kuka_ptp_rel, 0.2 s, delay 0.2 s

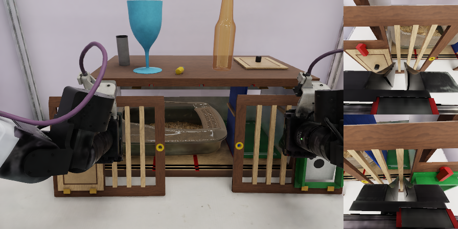R joints 12 70 24 29 12 4, 361 -264 134, 96 0 -29, 0 -100 0, 11. L joints -43 72 28 20 -42 -16, 318 157 143, 96 2 -29, 2 -100 0, 27. Camera -145 6 425, 92 2 -40, 2 -100 0

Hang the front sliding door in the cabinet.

R: PTP_REL {A1 6.16, A2 -1.31, A3 0.75, A4 -0.24, A5 8.00, A6 2.02}
R: GRIP(0.0)
